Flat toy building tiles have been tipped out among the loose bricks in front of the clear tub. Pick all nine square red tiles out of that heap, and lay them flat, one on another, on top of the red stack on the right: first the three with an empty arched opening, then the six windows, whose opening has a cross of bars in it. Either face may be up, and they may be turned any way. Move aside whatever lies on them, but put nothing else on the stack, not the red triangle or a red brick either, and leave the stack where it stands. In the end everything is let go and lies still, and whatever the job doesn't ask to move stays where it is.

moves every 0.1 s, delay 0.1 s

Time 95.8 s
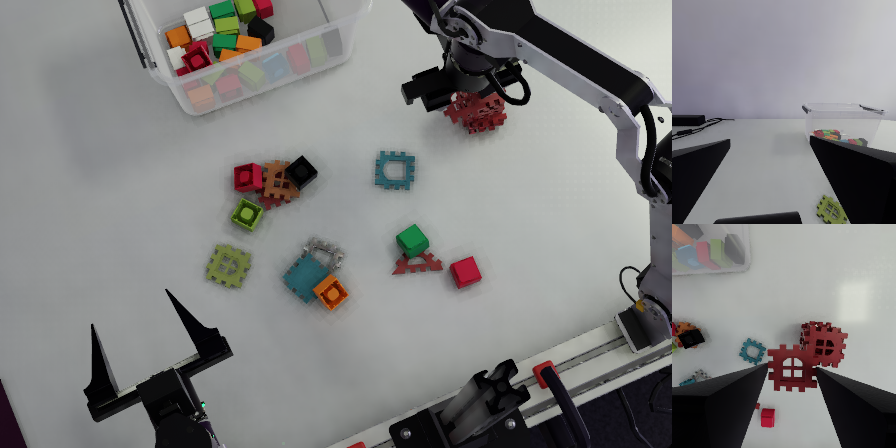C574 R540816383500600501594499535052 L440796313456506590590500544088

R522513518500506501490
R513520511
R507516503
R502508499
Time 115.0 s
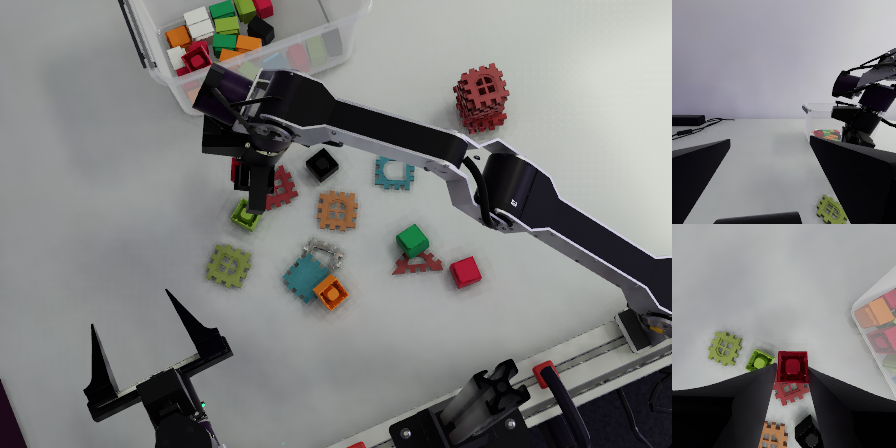C574 R468832365471596501504500600031 L440796313456506590590500544088

R474493476502495515490
R472498473502494517490
R485501481501496510490
R494515489501497508490
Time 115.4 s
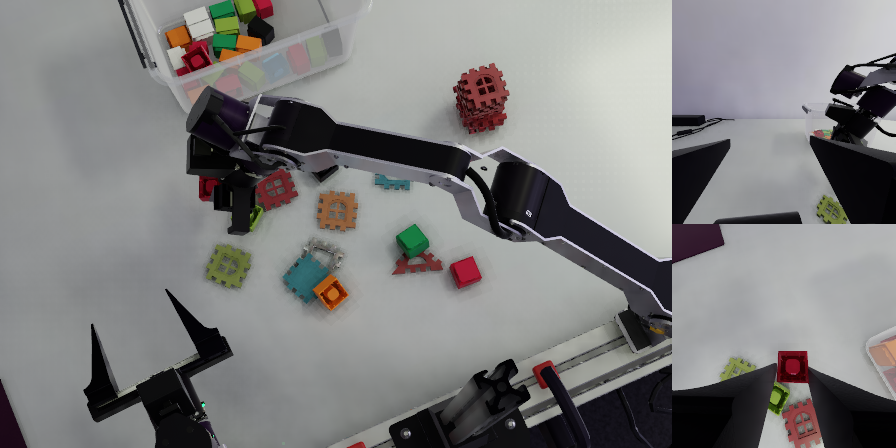C574 R458831356454589500498498600031 L440796313456506590590500544088

R494527494502497513490
R501525496501498508490
R507523497
R502517500
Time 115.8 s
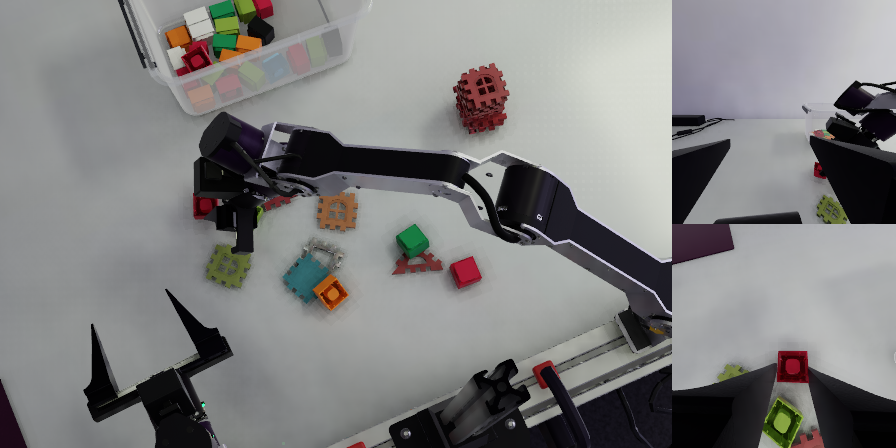C574 R457840354445583500496497600031 L440796313456506590590500544088

R499509501
R501506501
R502506500500499499514
R501503501500499500512
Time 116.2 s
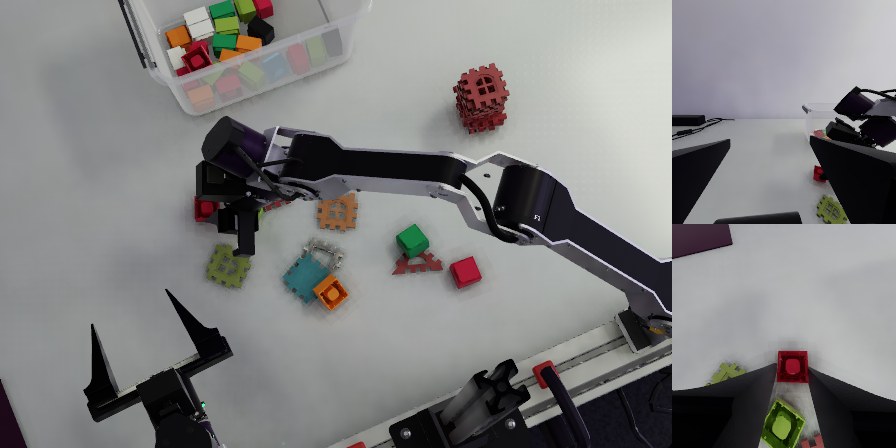C574 R456841354443582501496496600032 L440796313456506590590500544088

R501495501500500500509
R500486501
R506475505501501500522
R509464510501501501522
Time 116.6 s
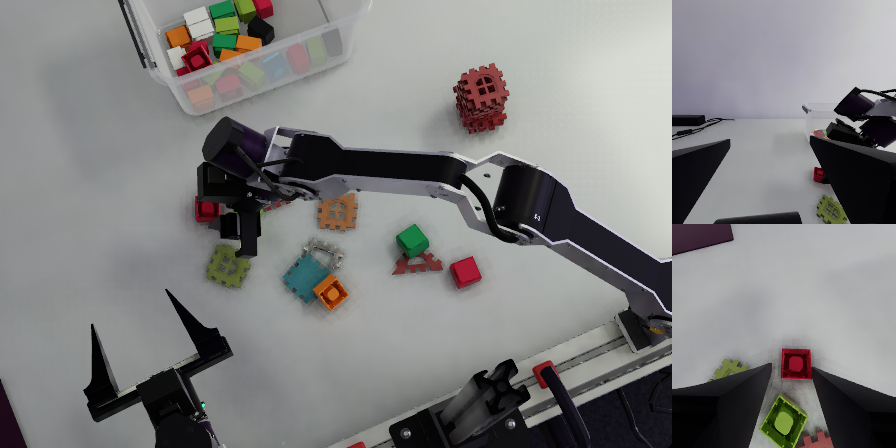C574 R457840354445584500495497600053 L440796313456506590590500544088

R506470510501501502511
R503484508
R502496503
R502501501
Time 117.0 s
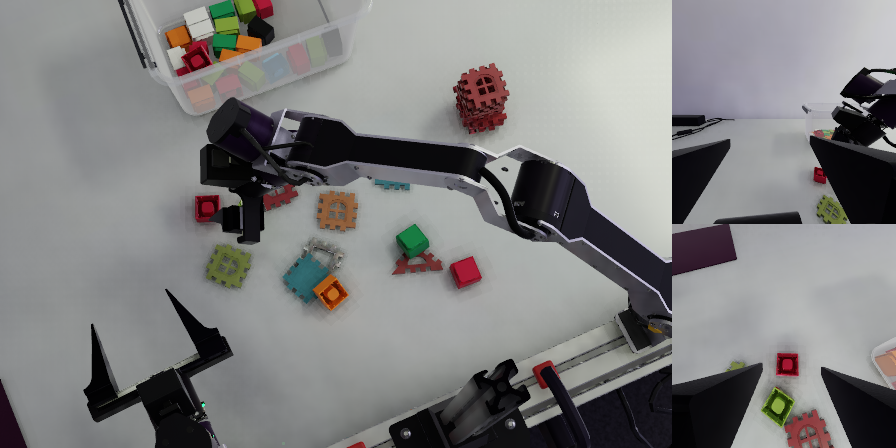C574 R458831356443582501496496600063 L440796313456506590590500544088

hold
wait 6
R501501501500499499500
R504503502501498496500
R507505505502497492500
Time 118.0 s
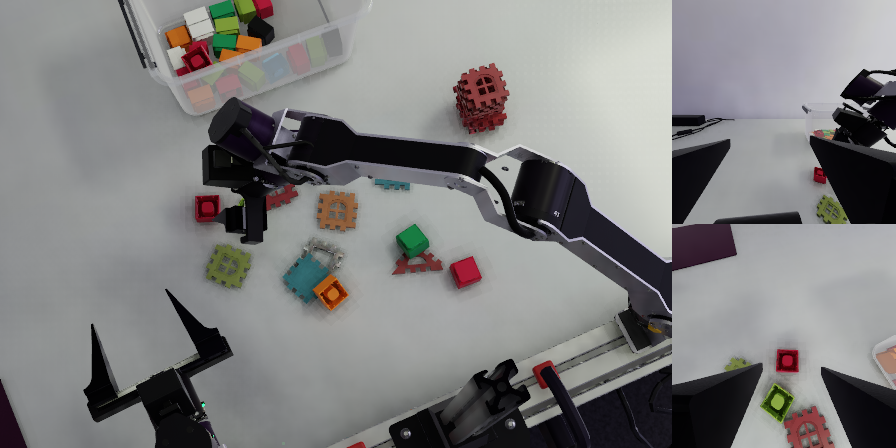C574 R460833356446584500494496600063 L440796313456506590590500544088

R510507508503495489500
R513508510504493487500
R517508510504493485500
R520507509503492483500
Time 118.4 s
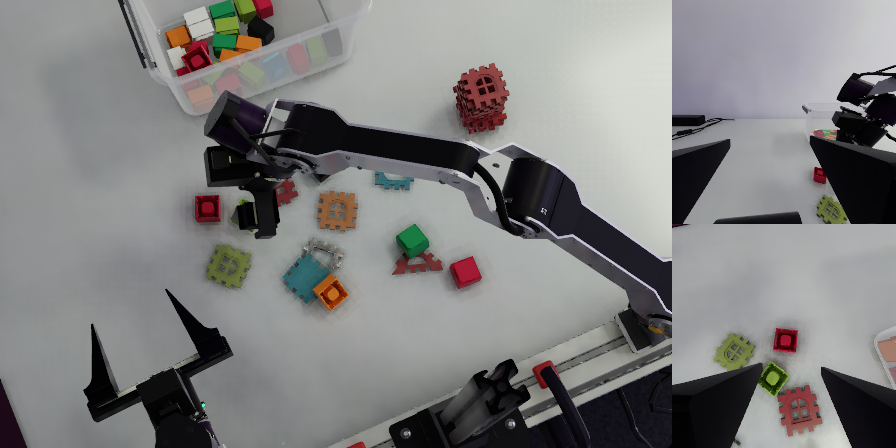C574 R467836359463593500483493598063 L440796313456506590590500544088

R522505508502491484500
R521504508501492486500
R520503507501493487500
R515501505500495490500
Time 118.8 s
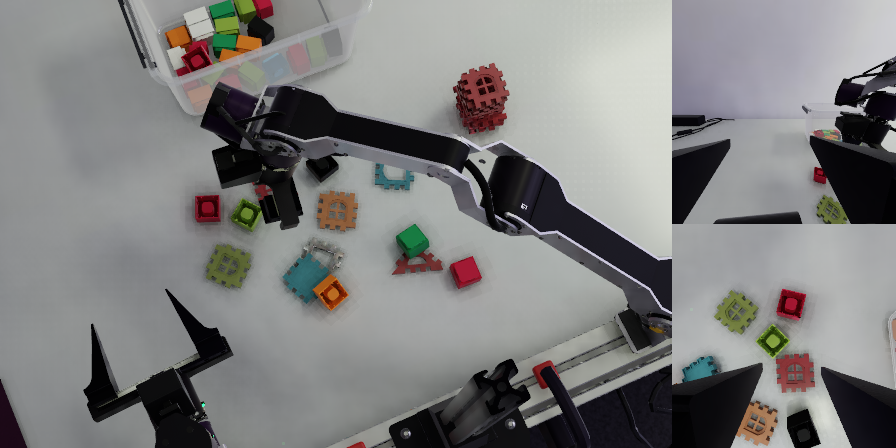C574 R476837361484599498470497595063 L440796313456506590590500544088

R508501503500497494500
R502501502
R499501502
hold
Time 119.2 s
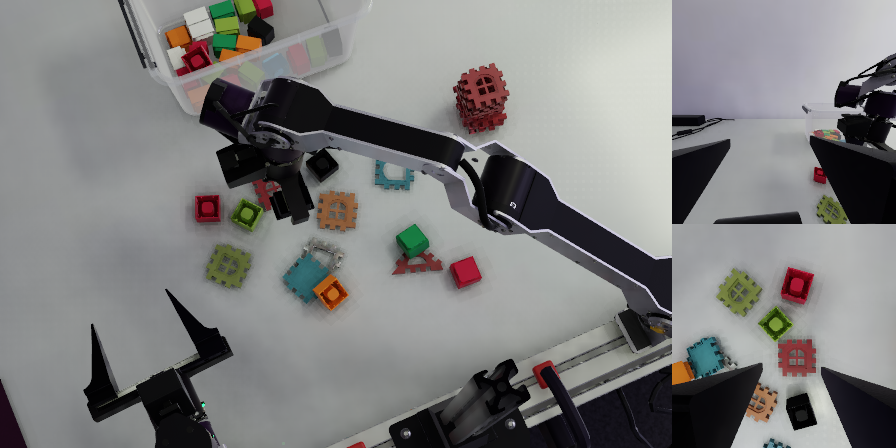C574 R479837361489599497467499594063 L440796313456506590590500544088

hold
hold
hold
hold
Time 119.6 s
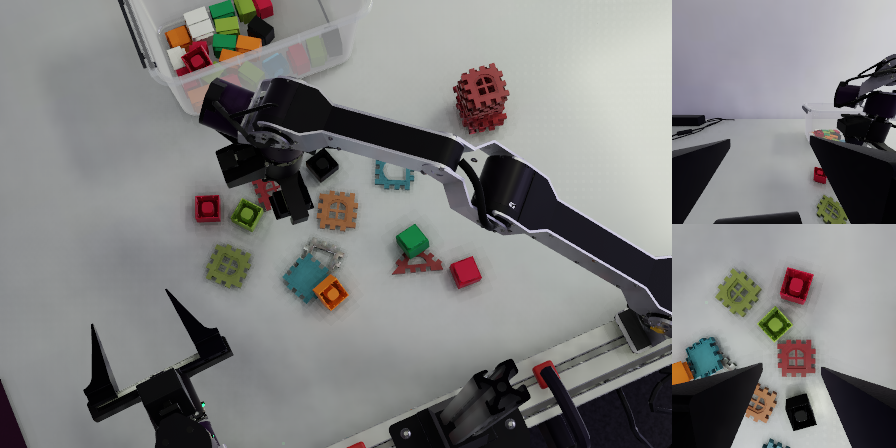C574 R479837362489599498467499594063 L440796313456506590590500544088

hold
hold
R501510502500500498500
R502520504499499496500
R501527501499499496500
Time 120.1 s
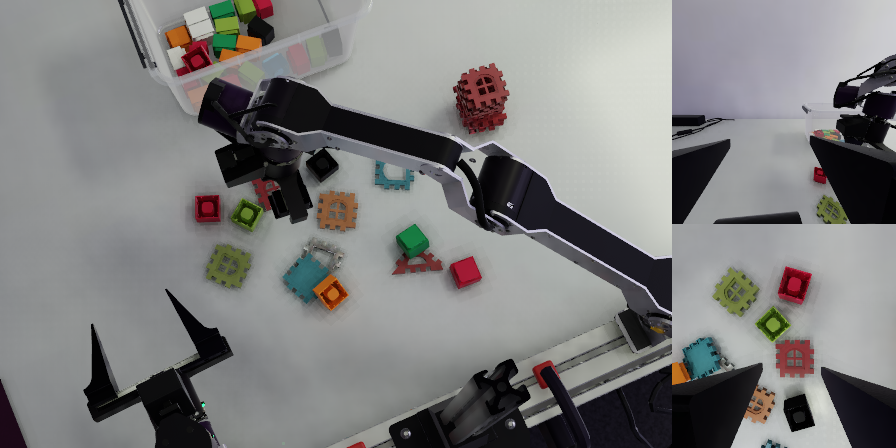C574 R478839362491600498466499594063 L440796313456506590590500544088

R499530497499499497500
R498519496
R499508497
R499502498500500500470
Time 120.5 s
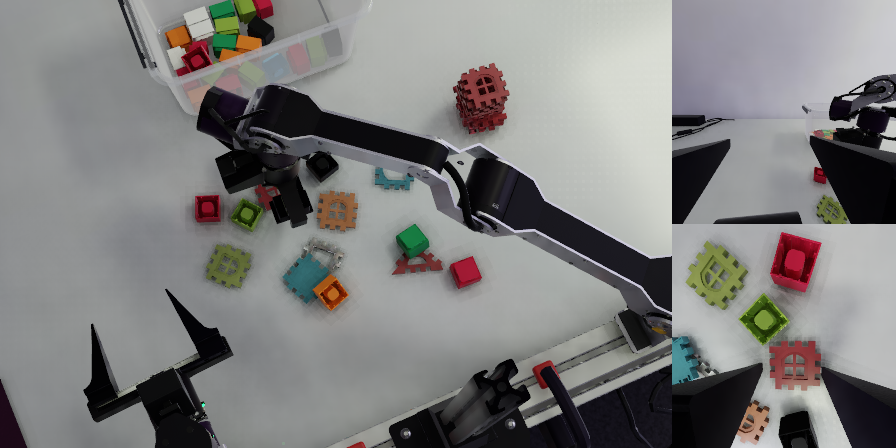C574 R479847363494600497466501594063 L440796313456506590590500544088

R498501498500500501470
R498500498500500501483
R498498498500500501483
R498489499500500501483
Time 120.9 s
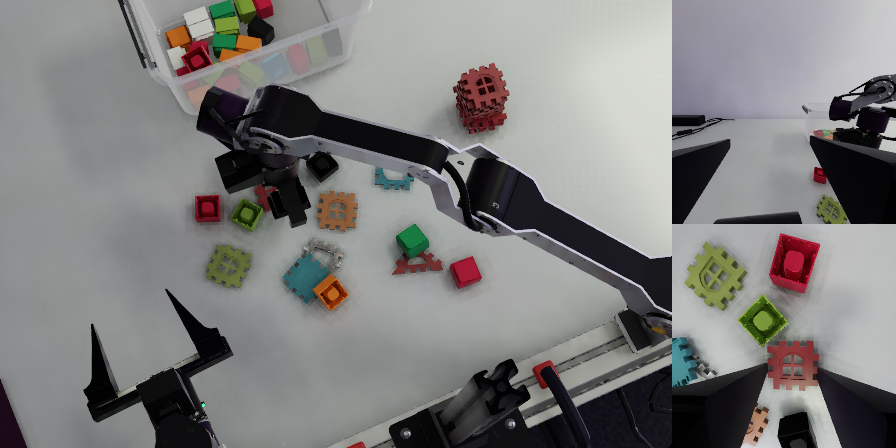C574 R479847363494600497466501594052 L440796313456506590590500544088

R499480499501500502490
R505473503
R511468507500501501490
R509478506
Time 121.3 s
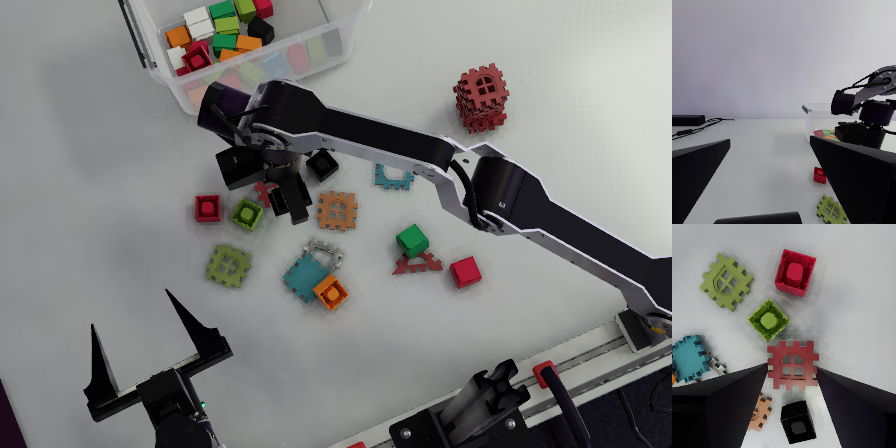C574 R480839363493600497465500594052 L440796313456506590590500544088

R504489505
R501496502
hold
hold
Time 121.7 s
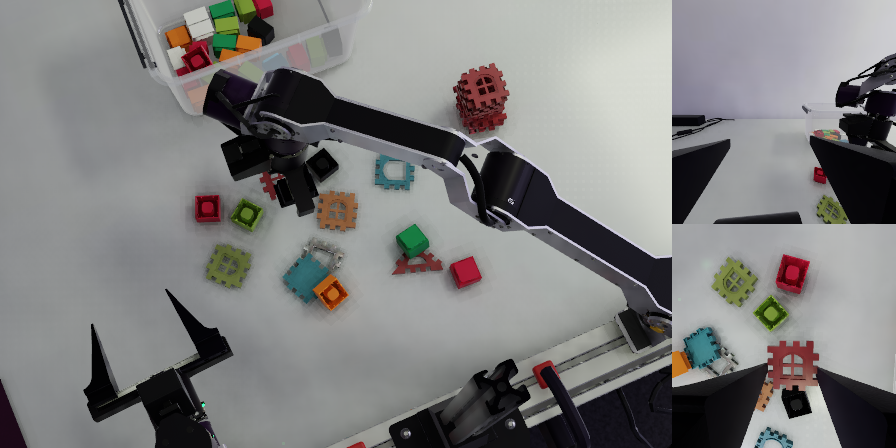C574 R481837364493600498466500594052 L440796313456506590590500544088

hold
R511488505
R522478509
R533463515500502501490
R538454518501503502490
R537459517501503502490
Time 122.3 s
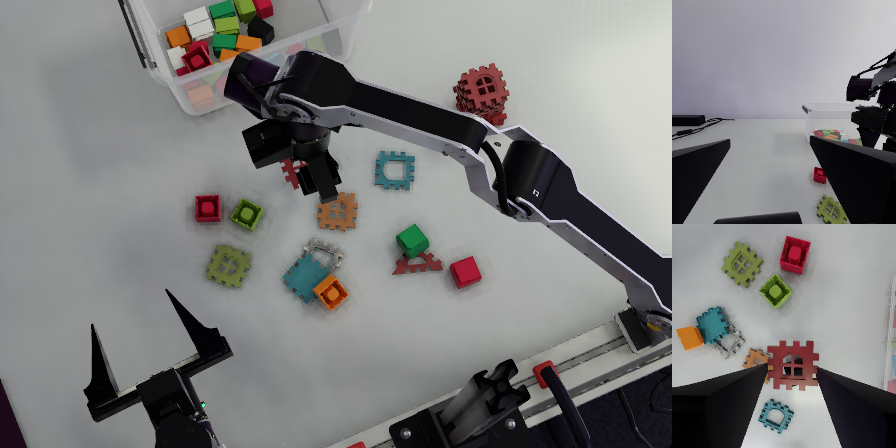C574 R490830367495600497466501594052 L440796313456506590590500544088

R534467515501503502490
R533474513
R522484508
R524488509
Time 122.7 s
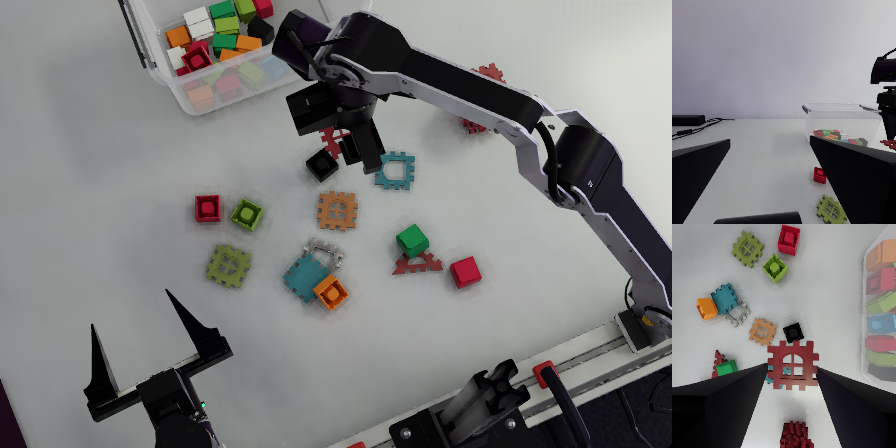C574 R504818373493600498469500595052 L440796313456506590590500544088

R529490511499501500490
R535489514
R525491511500503501490
R525494510500503501490
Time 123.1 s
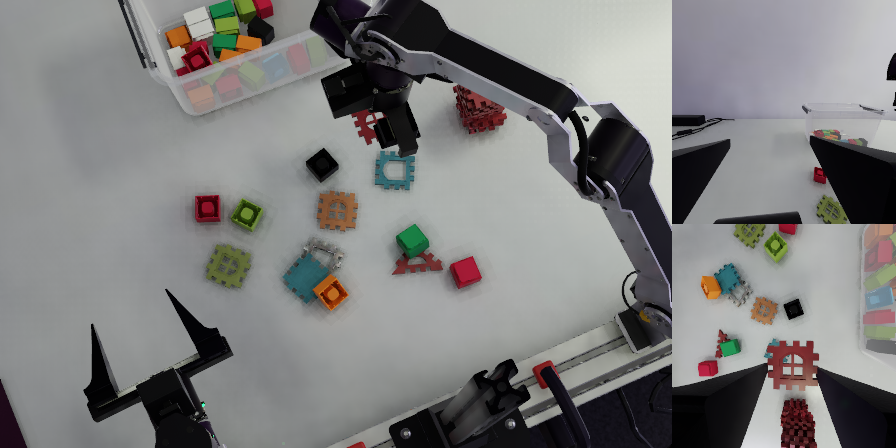C574 R514816376495600497469501595052 L440796313456506590590500544088

R529496512
R536497514
R526497511501503501490
R526497511501503502490
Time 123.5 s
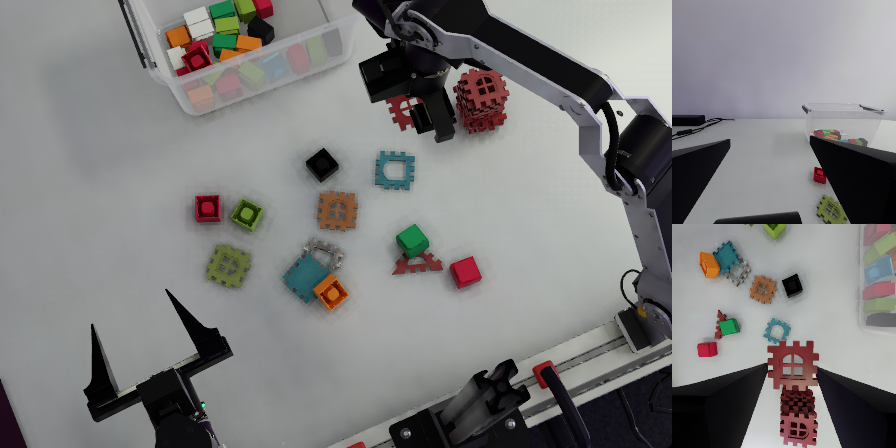C574 R524816381495600497470501595052 L440796313456506590590500544088

R530498512
R537498514500503500490
R525498511500503500490
R525501511
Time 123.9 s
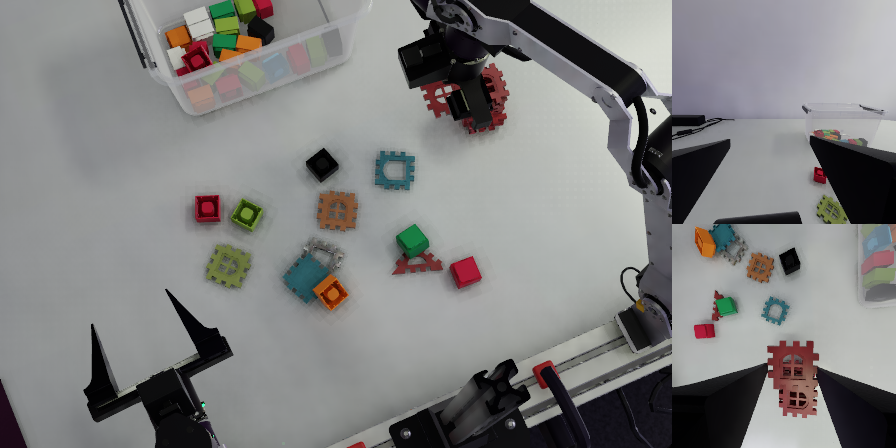C574 R535815385494600497471501596052 L440796313456506590590500544088

R530504512
R533505512
R523511509500503501490
R513517505
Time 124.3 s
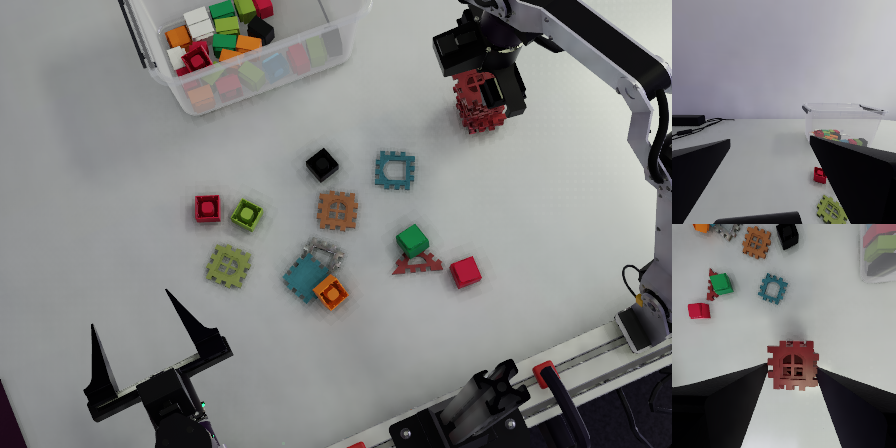C574 R546818389494600497472501596052 L440796313456506590590500544088

R506513501
R503506499
R500502500500500501514
R499501500500500501512
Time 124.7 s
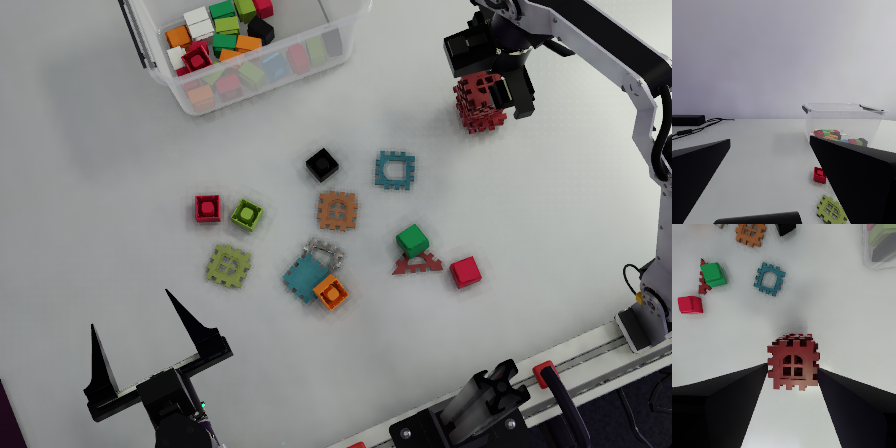C574 R548821389494600497473501596053 L440796313456506590590500544088

R500495500501500500508
R500489501
R499478500
R498469501
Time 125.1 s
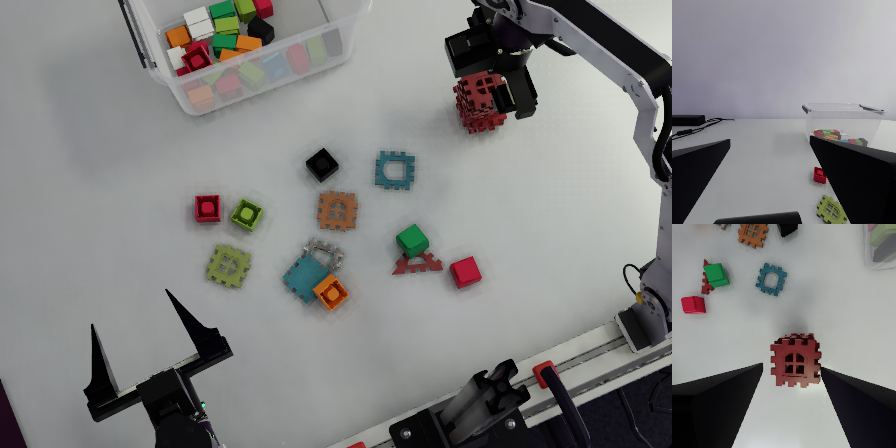C574 R548819389494600496473502596062 L440796313456506590590500544088

R498464503501500501525
R499463505501500501525
R499477504502500501514
R499490504
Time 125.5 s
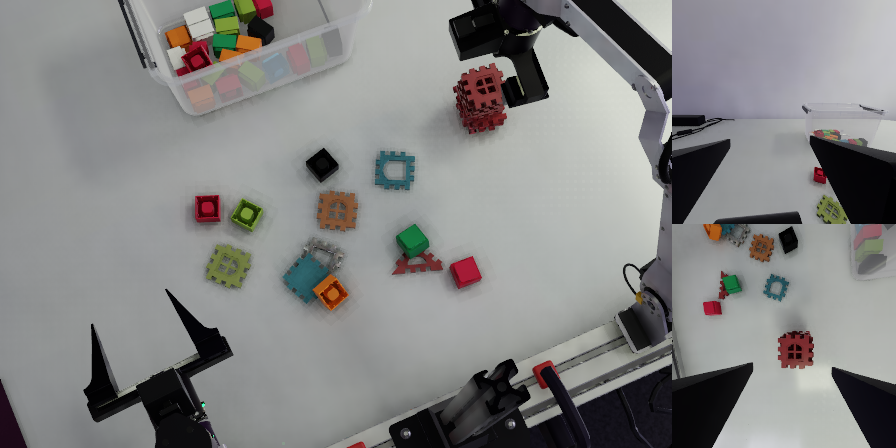C574 R548807389494600497472502596086 L440796313456506590590500544088

R500498501
hold
hold
hold
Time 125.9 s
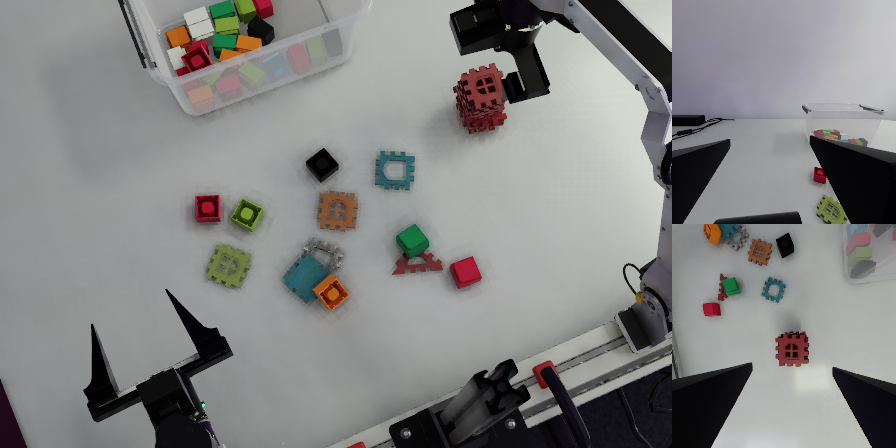C574 R548806390493600498473500596087 L440796313456506590590500544088

hold
hold
hold
hold
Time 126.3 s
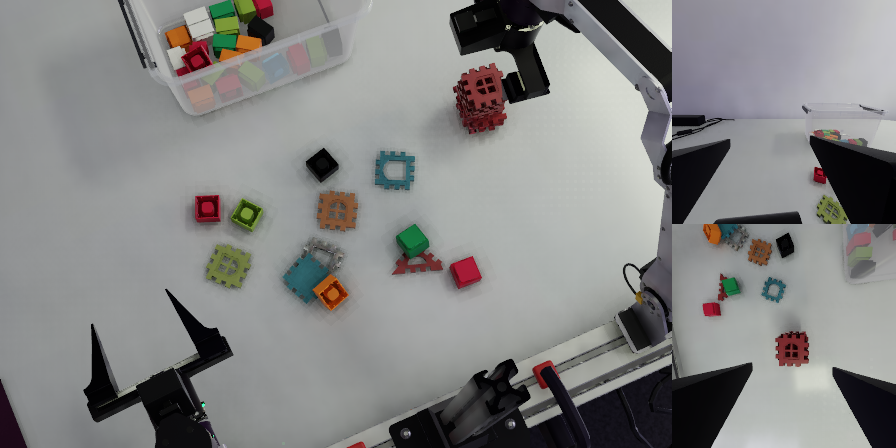C574 R548806390493600498473500596087 L440796313456506590590500544088

hold
hold
hold
hold
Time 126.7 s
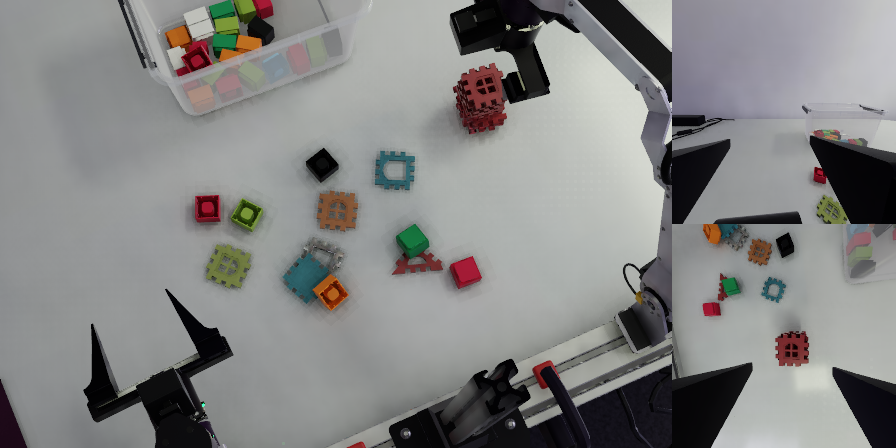C574 R548806390493600498473500596087 L440796313456506590590500544088

done
